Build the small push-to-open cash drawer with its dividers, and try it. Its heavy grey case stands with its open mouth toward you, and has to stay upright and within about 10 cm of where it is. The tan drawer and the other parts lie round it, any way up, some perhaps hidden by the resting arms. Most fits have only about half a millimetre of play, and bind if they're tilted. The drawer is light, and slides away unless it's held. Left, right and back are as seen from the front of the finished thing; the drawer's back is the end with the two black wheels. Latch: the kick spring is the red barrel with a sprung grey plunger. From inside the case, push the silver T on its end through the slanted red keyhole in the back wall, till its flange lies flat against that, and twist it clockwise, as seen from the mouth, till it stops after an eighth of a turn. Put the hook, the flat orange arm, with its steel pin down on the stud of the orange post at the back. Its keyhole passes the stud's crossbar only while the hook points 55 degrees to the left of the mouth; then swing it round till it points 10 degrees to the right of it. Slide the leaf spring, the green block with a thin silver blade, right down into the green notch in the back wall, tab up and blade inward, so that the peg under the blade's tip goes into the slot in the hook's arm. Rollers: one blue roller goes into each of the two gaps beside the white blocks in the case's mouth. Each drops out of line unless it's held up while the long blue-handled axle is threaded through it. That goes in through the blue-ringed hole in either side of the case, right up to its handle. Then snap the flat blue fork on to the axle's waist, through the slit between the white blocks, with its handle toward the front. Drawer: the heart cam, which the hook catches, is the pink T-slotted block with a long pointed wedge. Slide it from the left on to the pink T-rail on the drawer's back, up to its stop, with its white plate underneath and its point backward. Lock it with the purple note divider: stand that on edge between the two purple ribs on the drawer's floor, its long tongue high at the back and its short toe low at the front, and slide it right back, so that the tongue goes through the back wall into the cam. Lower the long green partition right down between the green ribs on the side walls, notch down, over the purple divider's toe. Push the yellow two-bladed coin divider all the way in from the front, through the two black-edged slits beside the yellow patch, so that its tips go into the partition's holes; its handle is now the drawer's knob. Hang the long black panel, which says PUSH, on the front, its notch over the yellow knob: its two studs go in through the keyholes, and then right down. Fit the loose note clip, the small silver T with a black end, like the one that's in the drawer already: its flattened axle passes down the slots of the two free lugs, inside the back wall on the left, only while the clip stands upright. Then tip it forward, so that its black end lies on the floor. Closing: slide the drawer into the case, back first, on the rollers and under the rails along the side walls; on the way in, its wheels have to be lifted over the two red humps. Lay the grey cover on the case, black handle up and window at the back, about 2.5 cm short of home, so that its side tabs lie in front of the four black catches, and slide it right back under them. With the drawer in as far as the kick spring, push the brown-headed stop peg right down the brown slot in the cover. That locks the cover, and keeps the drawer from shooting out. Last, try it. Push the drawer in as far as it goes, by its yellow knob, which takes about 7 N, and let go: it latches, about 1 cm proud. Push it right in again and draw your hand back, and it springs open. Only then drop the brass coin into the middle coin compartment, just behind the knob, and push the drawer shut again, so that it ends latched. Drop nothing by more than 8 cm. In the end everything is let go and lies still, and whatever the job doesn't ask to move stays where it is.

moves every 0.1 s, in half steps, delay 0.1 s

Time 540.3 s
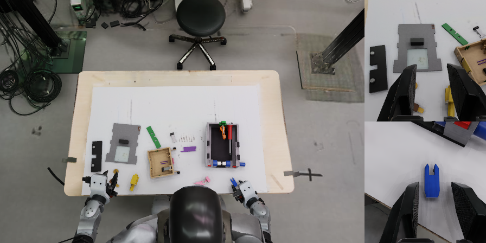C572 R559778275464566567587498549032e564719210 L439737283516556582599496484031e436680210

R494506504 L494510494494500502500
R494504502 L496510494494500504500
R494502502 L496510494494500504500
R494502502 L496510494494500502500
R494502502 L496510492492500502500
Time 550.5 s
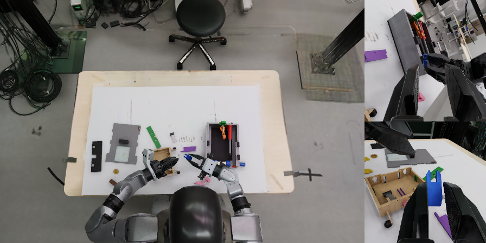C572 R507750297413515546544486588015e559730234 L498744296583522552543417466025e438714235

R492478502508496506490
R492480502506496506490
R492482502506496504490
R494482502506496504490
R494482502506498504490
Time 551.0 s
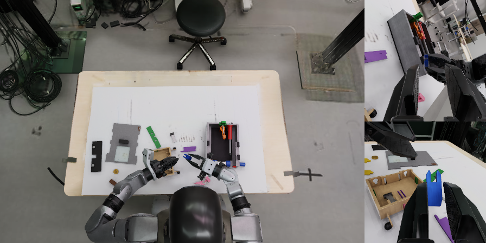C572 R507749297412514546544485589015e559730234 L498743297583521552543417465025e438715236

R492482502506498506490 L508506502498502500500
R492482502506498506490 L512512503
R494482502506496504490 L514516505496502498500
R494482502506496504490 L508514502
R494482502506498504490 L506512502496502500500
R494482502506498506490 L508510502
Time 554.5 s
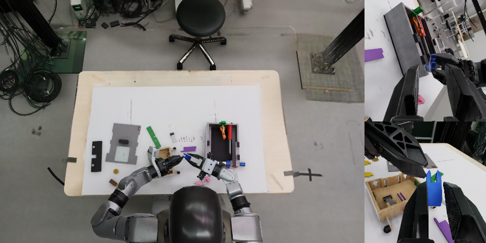C572 R506748297412512545543484589015e559730235 L504747299585521548540415466025e441718239

R498494500 L510504508
R498494500 L510504506
R500496500 L508502506
R500496500 L508504506
L508506508
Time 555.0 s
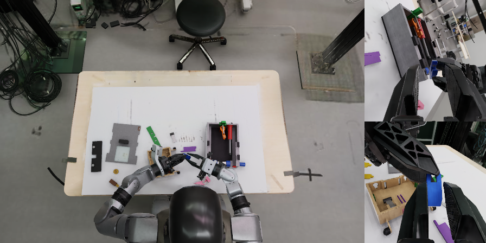C572 R506748297411511545543484589015e559730235 L506747300585522549541415466025e443720241

L508504506
L502504502
hold
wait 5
L500498502500500502500
L498494502502498504500
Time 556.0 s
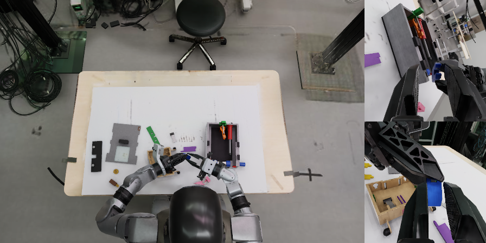C572 R506747297411511545543483589015e559730235 L507748301584522549542416466025e443720242

L500490502
L500486502
L498490504
L498492502
L500494502
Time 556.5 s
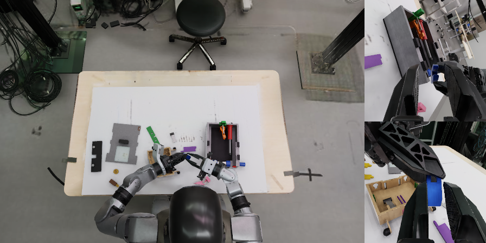C572 R506747297411511545543483589015e559730235 L507747301583524550544417466025e443720242

L500494502
L500496502
L500496502
L500496500
L500496500
L500496502
L500496502
L500496500
L500496502
L500496502
L500496500502500500475
L500496502502500500475
L500496502502500500488
hold
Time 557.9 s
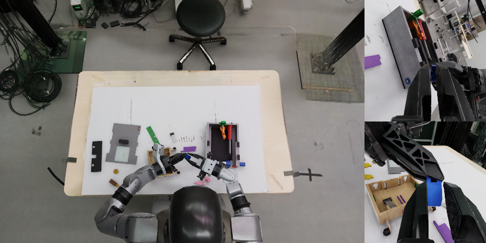C572 R506747297411511545543483589015e559730235 L507746301584523550544417465005e443720242

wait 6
R500500500500500500514
R500500500500500500509
R498500500500500500507
hold
hold
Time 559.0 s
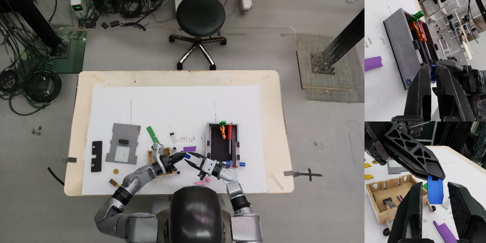C572 R506747297411511545543483589024e559730234 L507746302583523550544417465005e443720242

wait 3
R504500498
R510500494
R516500491
R518500493
R512498495
R506498498
R504500498
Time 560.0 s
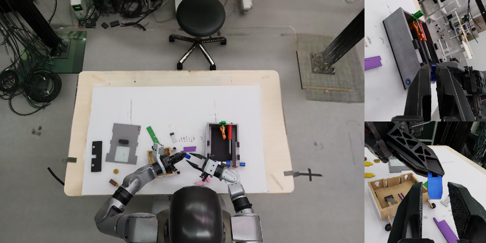C572 R508747296411511545543483589024e560730234 L507746301583523550544417465005e443720242

R504502500
R504502500
R504502500
R504502500
R504502500
R504502500
R504502500
R504502500
R504502500
R504502500
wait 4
R524496503494500498500 L507496488508512498496
R546490506488498499500 L515492475516526495496
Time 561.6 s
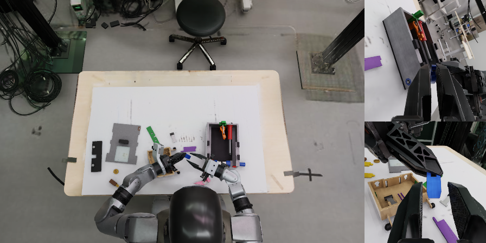C572 R509747296411511545543483589024e561729234 L507746301584522549543417464005e443720242

R553486519476496497500 L517492469520534497496
R546482534466494498500 L518494465520536497496
R537484526460492498500 L518494463522536497496
R532486508458490500500 L518494463522538495496
R527488487460488504500 L516492465522536495496
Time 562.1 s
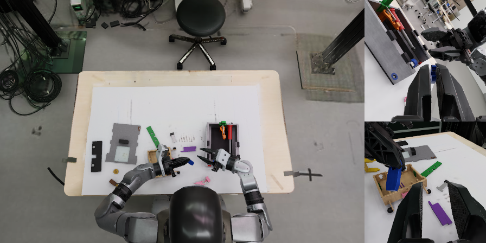C572 R519745300410523537538501592024e569726238 L511743294595513529528423443005e443719245

R525488479462488504500 L516494467522536497496
R520486465462486504500 L518492465522536495496
R520486457462486504500 L518492465524536495496
R515486445464484506500 L516492465522534495496
R513490443468486506500 L515494469520532497496
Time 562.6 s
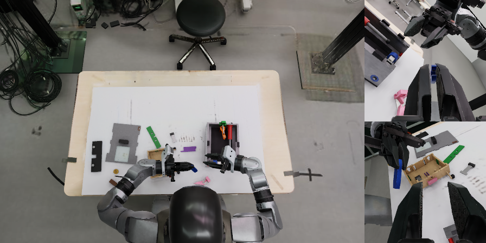C572 R524743291406530517527533591024e575722239 L516740286600505500503434425005e445719250

R510490455478490503500 L511496477514524497496
R508492466484494503500 L509498484512518497496
R507494472488494503500 L505498488510514498496
R507496474490496502500 L506496490508512498496
R507498480492496500500 L504496492506508498496
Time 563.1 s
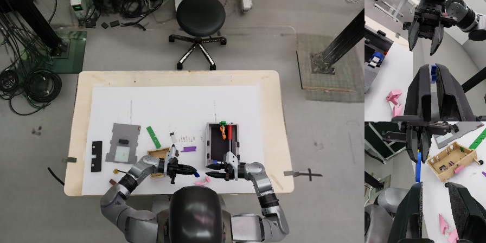C572 R525742282404529507520545587024e578719236 L518739282599504486491441420005e446719253

R505498484492498500500 L504496494506506498496
R505498488 L504498496506506498496
R505498488494498500500 L506498498504506500496
R508498490 L504498498504504500496
R508498492496498500500 L504498498504504500496
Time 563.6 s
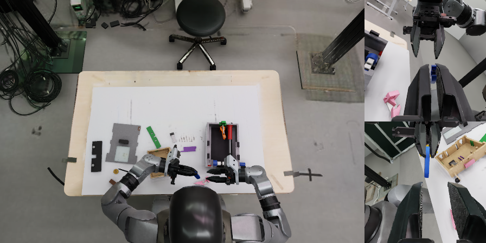C572 R525742278404528503517550585024e579718234 L518739280598504481486444418005e447719254

R506500492 L504498496504504498496
R504498498 L504496498
R504498500
R504498502
R506500504
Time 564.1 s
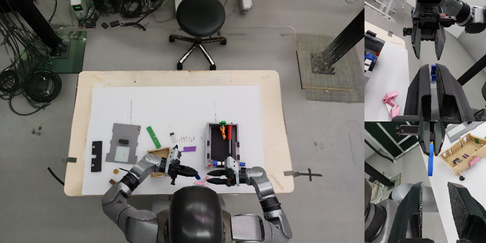C572 R526742276404527501516552584024e579718233 L519739280598503479484445418005e447720254

R506500504
R504500504
R506500504
R506500504
R506500504
R504500506
R504500506
R504500504
R504500504
R490502502500502498500
R480504503
R480504501
R480504501498500496500
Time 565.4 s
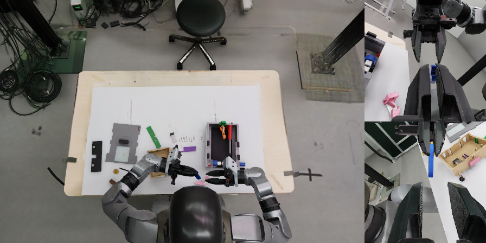C572 R524742276404528502517552584024e579718233 L519739280598503479484445418005e447720255

R480504501
R478504501
R480506501
R482506503
R488504503
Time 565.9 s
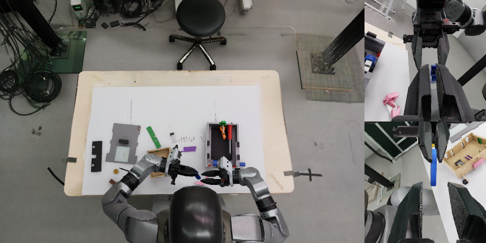C572 R520743276404529502517553583024e578720234 L519739280598503479484445418005e447720255

R488504503
R486504501
R488504501
R494502502
hold
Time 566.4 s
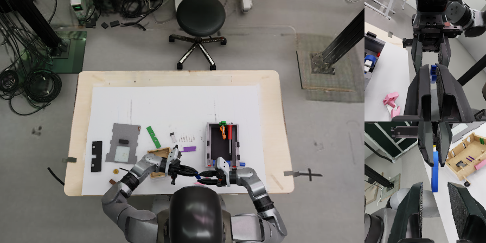C572 R517744276404529502517553583024e576721234 L519739280598503479484445418005e447720255

hold
hold
hold
hold
hold
hold
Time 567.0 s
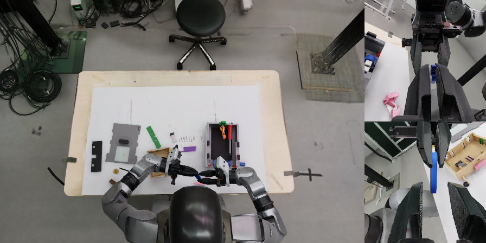C572 R517744276404530502518552583024e576721235 L519739280598503479484445418005e447720255

R498500498
R496500496
R498502496
R500502498
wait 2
R500502498498500500475
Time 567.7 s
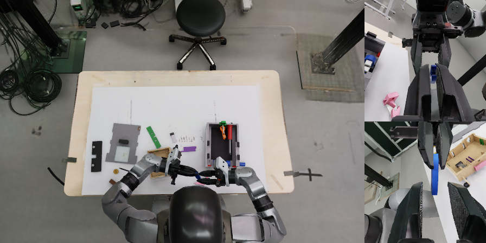C572 R517744276405530502517552584024e576721235 L519739280598503479484445418005e447720255

R500502498498500500475
R500502498498500500489
hold
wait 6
L500500500500500500514
L500500500500500500510
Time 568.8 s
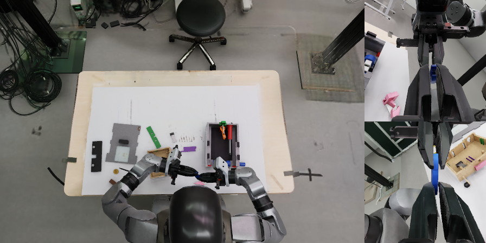C572 R517744276405530501517552583005e576721235 L519739280598503479484445418006e447720255

L500500500500500500507
hold
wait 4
L490500502
L482498503
L478498505
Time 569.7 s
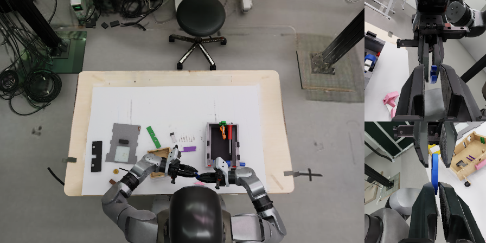C572 R517744276405530501517553583005e576721235 L518739280598503479484445418014e447719255

L486498503
L488500503
L486500503
L484500503
L484500503
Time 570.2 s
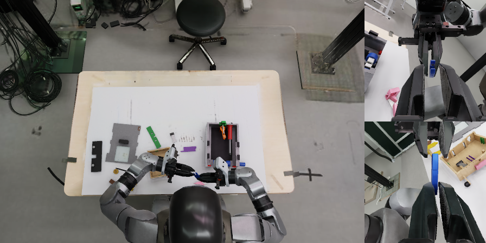C572 R517744276405530501517553583005e576721235 L515738281598503479484446418014e446718254

L486500501
L490502500
L494502500
L496502500
hold
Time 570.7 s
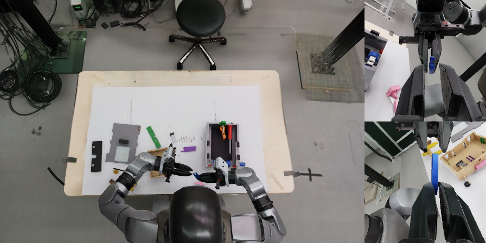C572 R517744276405530501517553583005e577720234 L514738281598503479484446418014e445718254

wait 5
R530492503500504496496 L488496503506500502500
R558486503498510490496 L478490505512500505500
R572482505495512488496 L476488505516500505500
R572478509495514486496 L494484500522502507500
R579478510495516486496 L506484500526502509500
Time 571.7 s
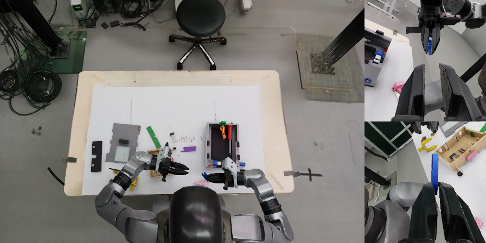C572 R526742276407535505525553581005e581716232 L510737282598507480486450414014e443716253

R574480508495518486496 L512486499528502509500
R579484512493522482496 L516490501535502510500
R583488514493526476496 L518496501539502512500
R565492511493520480496 L514498501531502511500
R561498513493522480496 L514502501533502510500
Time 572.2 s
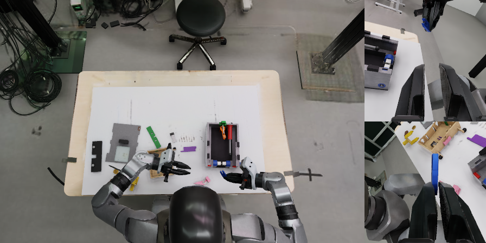C572 R542739277413548515542553573005e586708227 L512735282597518482488469406014e441714253

R565504513493526476496 L516506503539500512500
R571510513490532468496 L520512501545502516500
R567512513490534468496 L522518501547502516500
R557514513488532469496 L520524499545502518500
R553520512488534469496 L522526501547502516500
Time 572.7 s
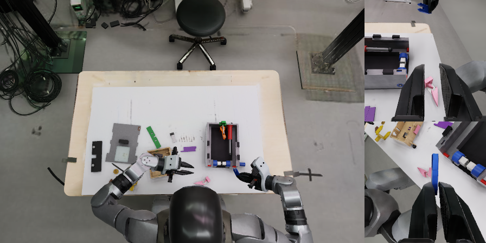C572 R554741278428564527565548559005e587703224 L516738282594532489490495401014e441713253

R543526510486534467496 L522530499545502516500
R534530508488534467496 L522534501547502514500
R524534507486532469496 L520538499545502516500
R520538503486532469496 L522542497545502516500
R510544502486532467496 L522546497545502516500e518524489
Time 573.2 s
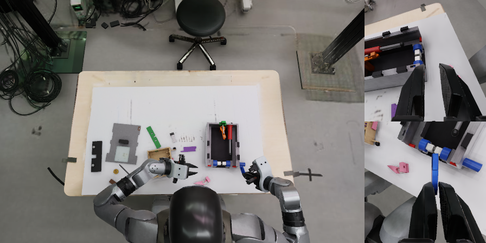C572 R561748281454581536587533536005e585708226 L520746283589546502487529405014e443716253

R504550498484532467496 L522552497547504516500
R492556494482532467496e467546524 L520558501547504516500
R480560491480530469496 L516566503547502518500
R458562492483526477496 L518570499543502516500
R444560497487522481496 L516574495539504514500
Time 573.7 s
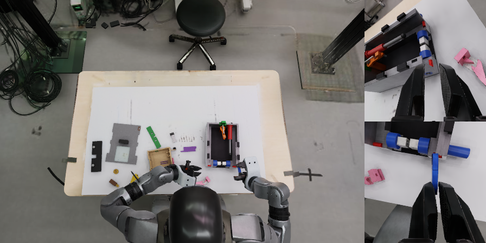C572 R558759282484592536599513511005e577720230 L524758284583552518482557419014e447721251

R452554496489518482496e472522509 L514564495531504513500
R458548498491514484496e476518509 L508538494518504507500
R468544498493510484496 L506516492508502504500
R468540500495510486496 L506504492
R476534499495506488496 L506500492
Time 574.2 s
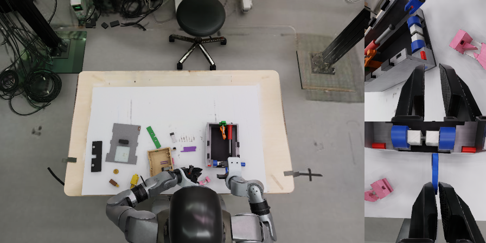C572 R547769282495595532600505500005e569725232 L525766284580554525478565428014e450724250

R482526501496506490496 L508498492
R492516500498502492496 L508498492
R494516500 L506498494
R500518502 L508498492
R498518502 L508498492
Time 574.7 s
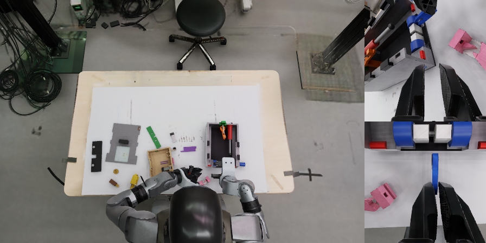C572 R545773282500595531600501497005e566727232 L525766284580554525478565428014e450724250

R498518502 L508498492
R498516502 L508498492
R498516502 L508498494
R498514504 L506498494
R500510502 L504500496
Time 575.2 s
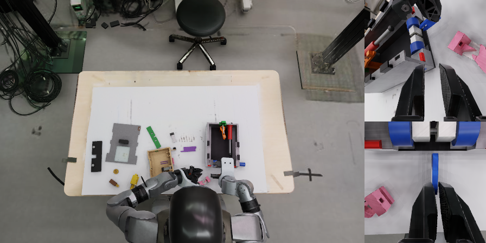C572 R545776282500595530600501497005e565727232 L526766284581554524478566428014e450724250

R500506502
hold
hold
hold
hold
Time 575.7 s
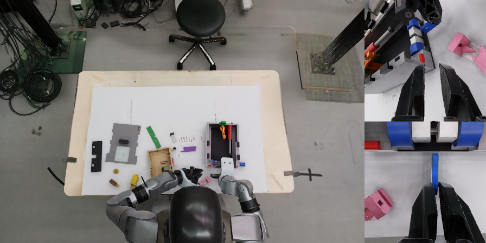C572 R545777282500595530600501497005e565728233 L526766283581554524478566428014e450724250

hold
hold
hold
hold
R498500504
R498498508
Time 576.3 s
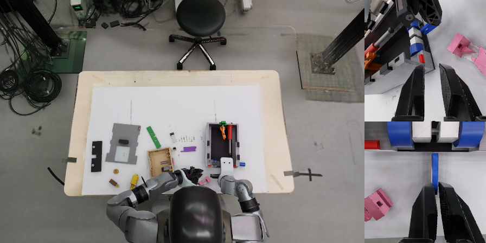C572 R545777283501595530600500497005e565728233 L526766283581554524478566428014e450724250

R498498510500502500496
R498500510
R498500506
hold
R496500498
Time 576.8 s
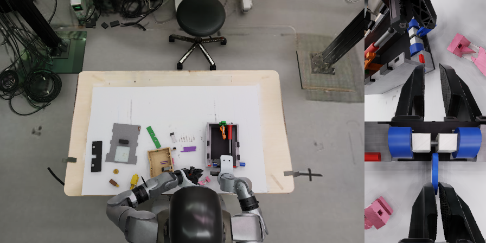C572 R545777285502595531600499497005e565728235 L526766283581554524478566428014e450724250

R496500498
R496500498
hold
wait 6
R500498500
R502498498
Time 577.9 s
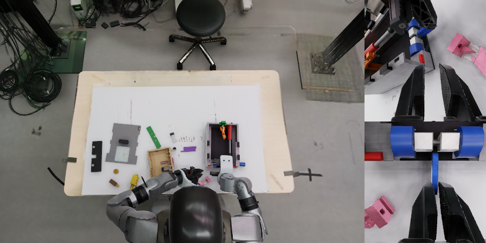C572 R545777285501595531600500497005e565728235 L526766283581554524478566428014e450724250

hold
hold
hold
hold
R500500504
R500500508
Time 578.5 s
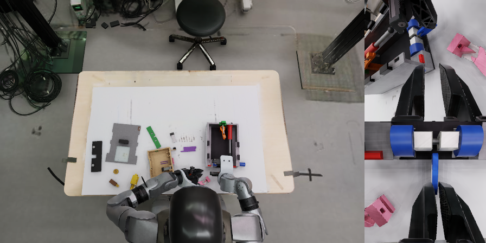C572 R545776285501595531600500497005e565728235 L526766283581554524478566428014e450724250

R501500512
R501500514
R500500508
R500502504
hold
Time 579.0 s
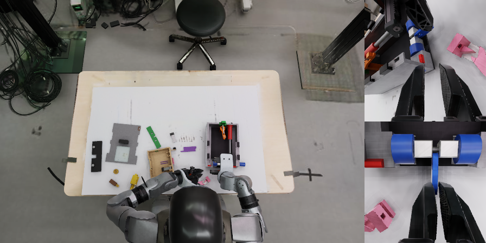C572 R545776286501595531600500497005e565728236 L526766283581554524478566428014e450724250

hold
hold
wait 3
R500498506
R498498508
R500498506
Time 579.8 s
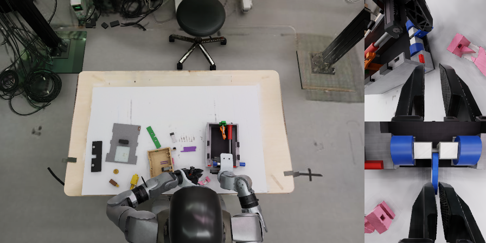C572 R545776287501595531600500497005e564728237 L526766283581554524478566428014e450724250

R500500504
R498500504
R498500506
R498500504
R500500504
